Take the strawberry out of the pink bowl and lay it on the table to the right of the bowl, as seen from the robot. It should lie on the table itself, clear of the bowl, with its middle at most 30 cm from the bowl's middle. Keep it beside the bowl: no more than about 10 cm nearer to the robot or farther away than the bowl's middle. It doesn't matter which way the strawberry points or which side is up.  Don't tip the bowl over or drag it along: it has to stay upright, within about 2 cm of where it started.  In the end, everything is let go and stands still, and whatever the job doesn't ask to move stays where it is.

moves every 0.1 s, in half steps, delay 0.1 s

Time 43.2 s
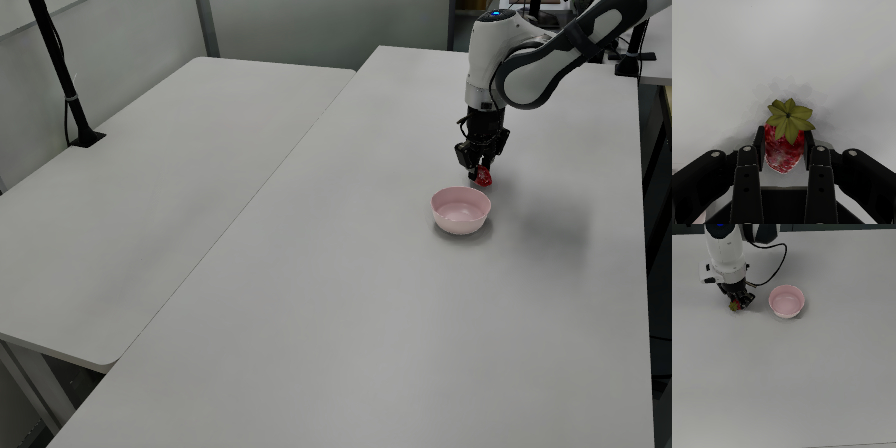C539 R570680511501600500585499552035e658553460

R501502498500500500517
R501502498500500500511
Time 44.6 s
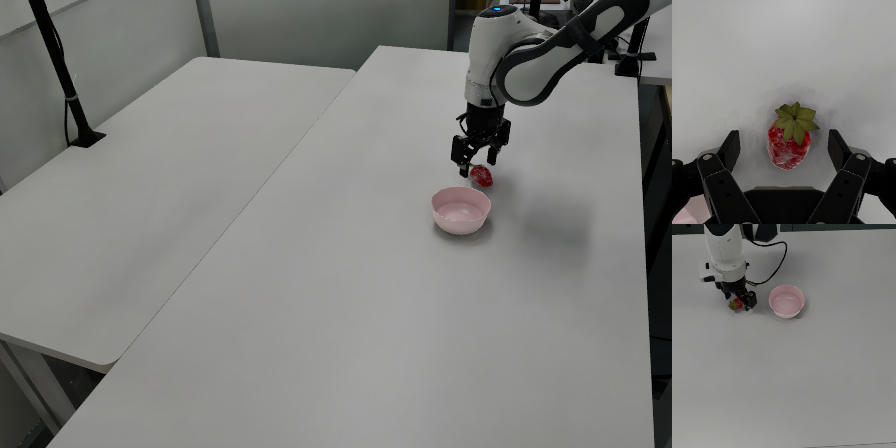C539 R568675512499600500585501552090e660551459

R512360495
R513376493
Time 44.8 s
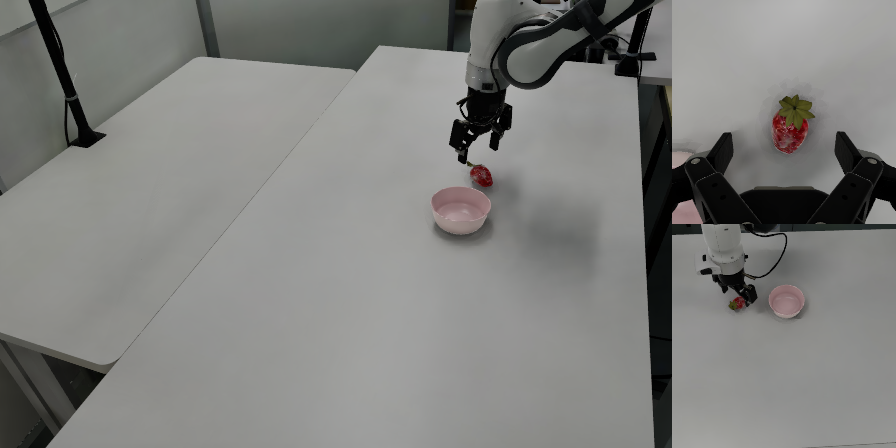C539 R568667512498600500585501552089e663550458

R512396495
R514438496
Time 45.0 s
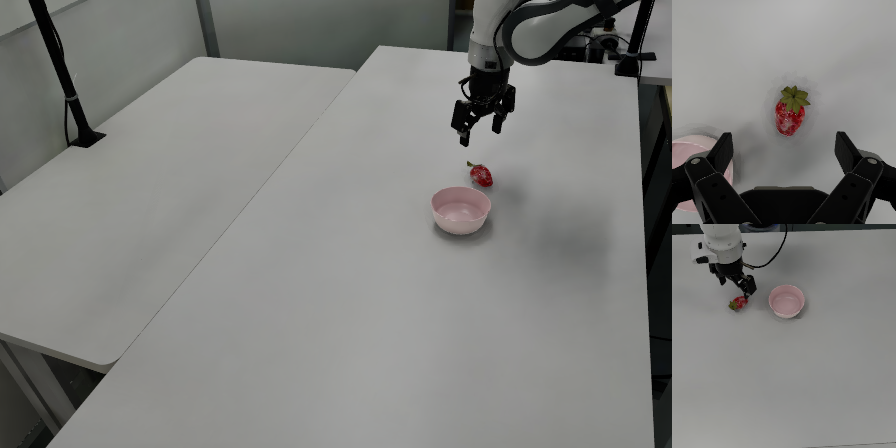C539 R568655511498600500585502552089e667548456

R513472498
R510494498499500493500
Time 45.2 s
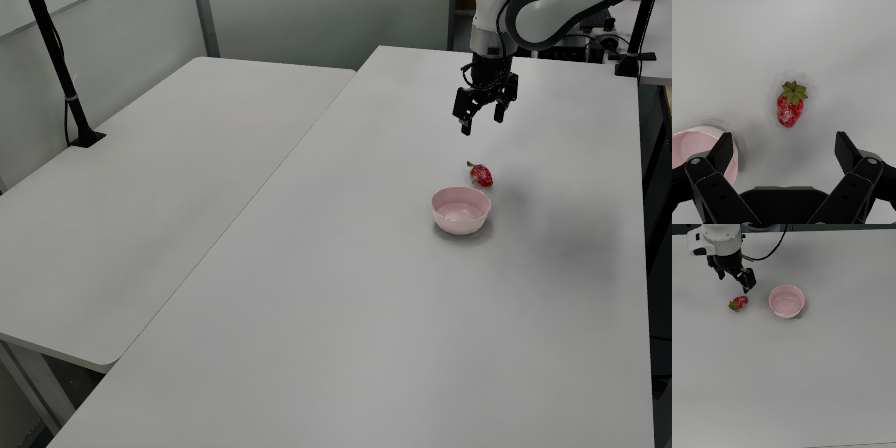C539 R568652511497600500585502552089e669547455

R509500500499500493500
R509500500501500494500
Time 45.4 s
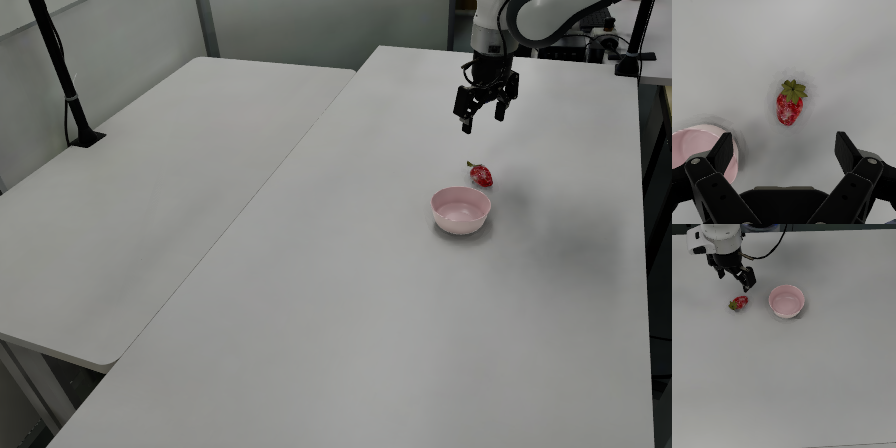C539 R568651511498600500585502552089e669547455

R509500500
R506500501
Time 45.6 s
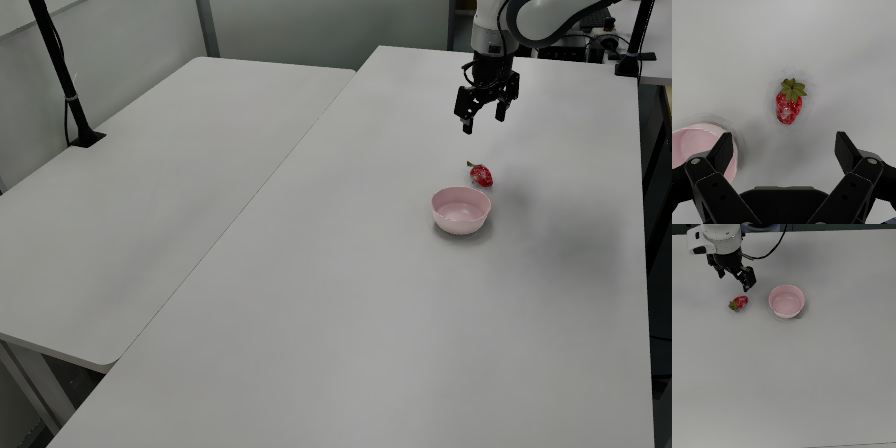C539 R569652511498600499585502552089e669547455

R503500504
R500498504
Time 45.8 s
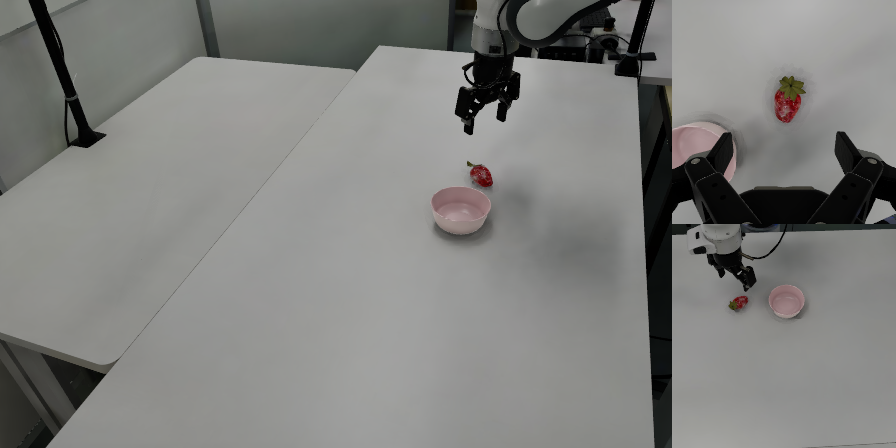C539 R569652510499600499585501552089e669547455

R500500504
hold
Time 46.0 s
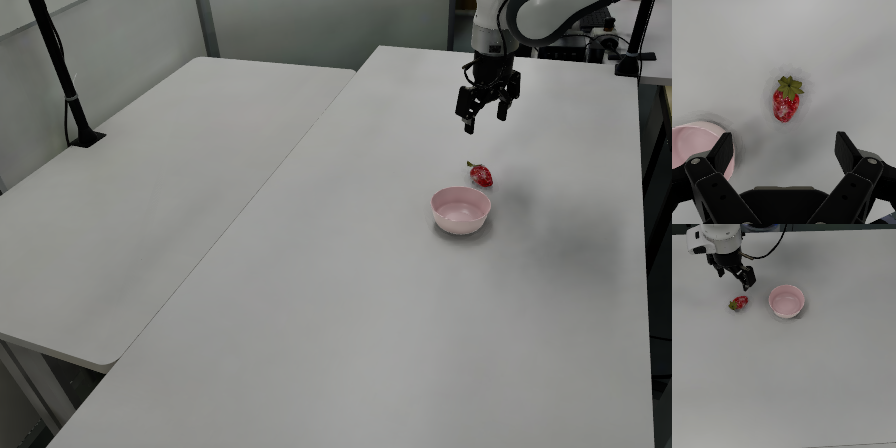C539 R570651511500600500585500553089e669547455

hold
hold
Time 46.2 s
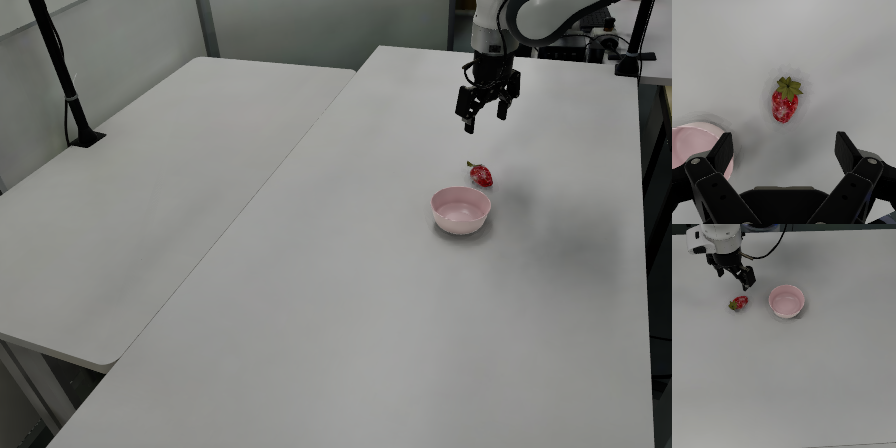C539 R570651511500600500585500553089e669547455

hold
hold
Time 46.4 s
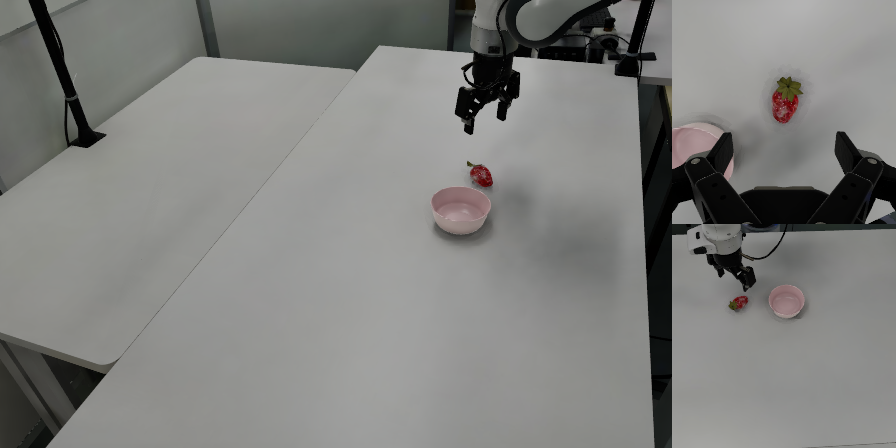C539 R570652511501600500585499553089e669547455

hold
hold
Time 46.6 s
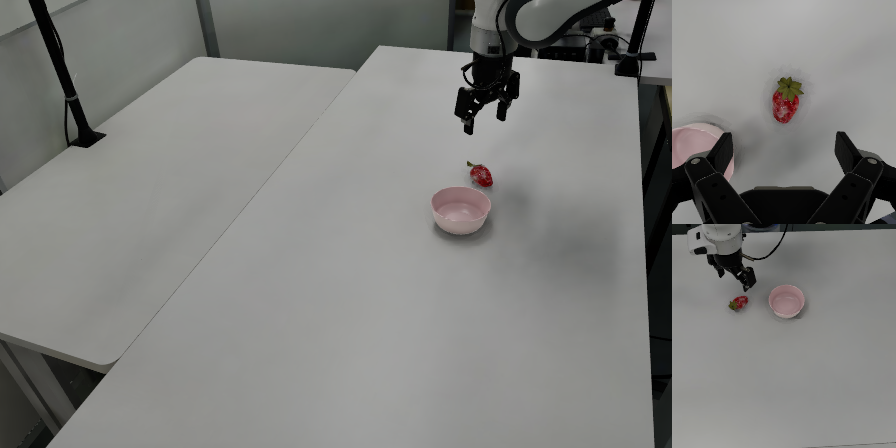C539 R569652511501600500585499552089e669547455

hold
hold
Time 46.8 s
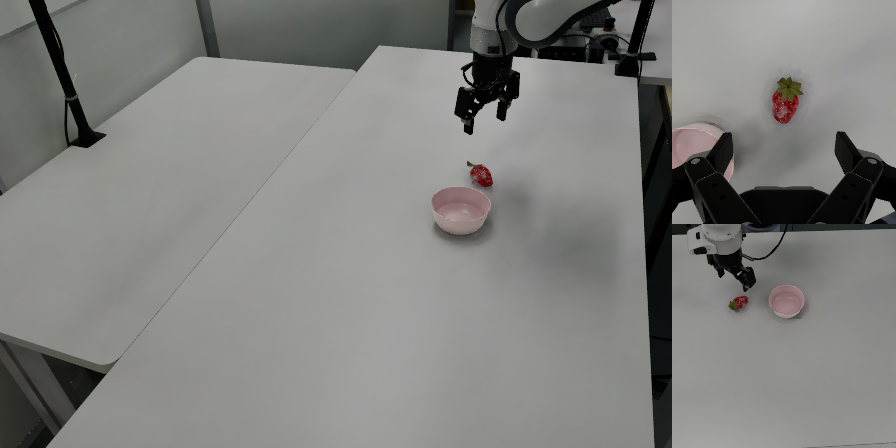C539 R569651511501600500585499552089e669547455

hold
hold
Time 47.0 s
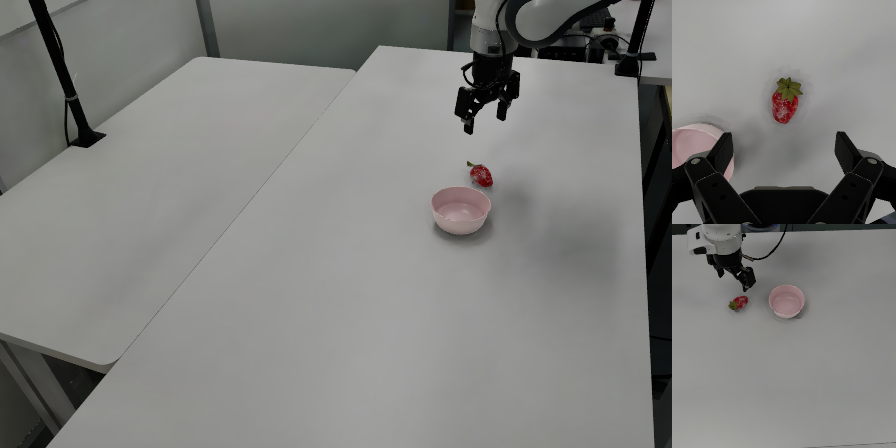C539 R570651511501600500585499552089e669547455

hold
hold
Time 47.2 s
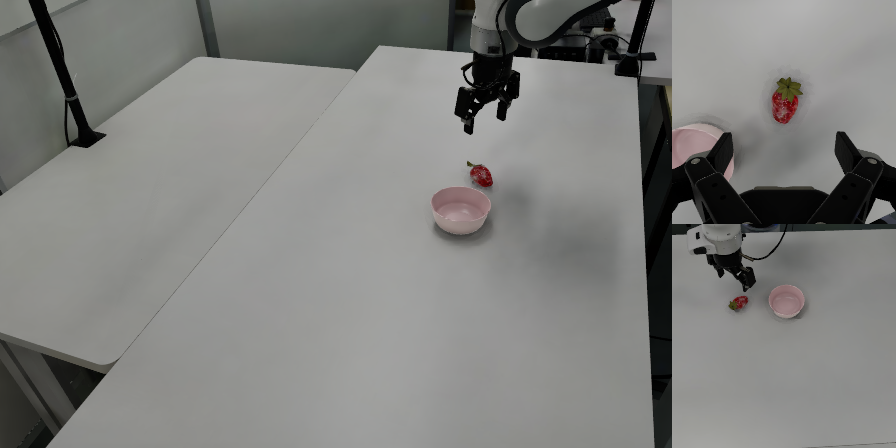C539 R570651511501600500585499552089e669547455

hold
hold
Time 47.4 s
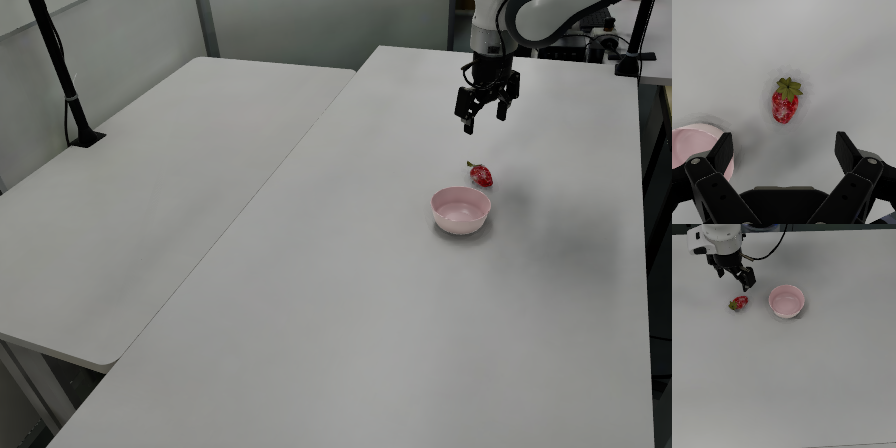C539 R570651511501600500585499552089e669547455

hold
hold
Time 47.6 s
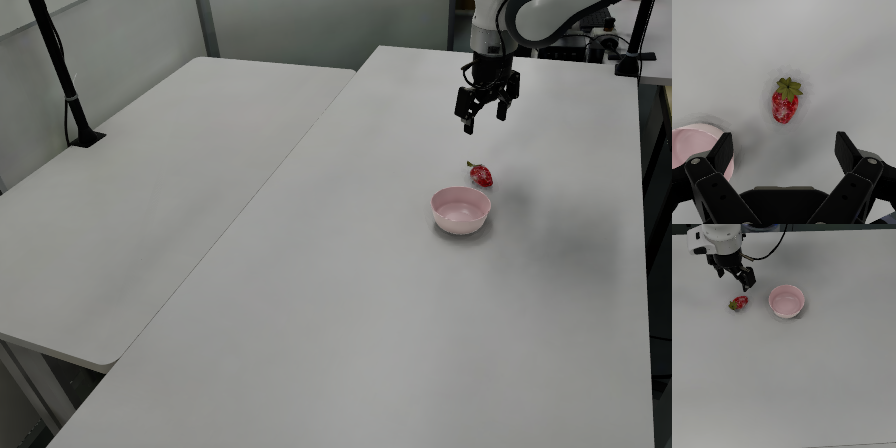C539 R570651511501600500585499552089e669547455

done
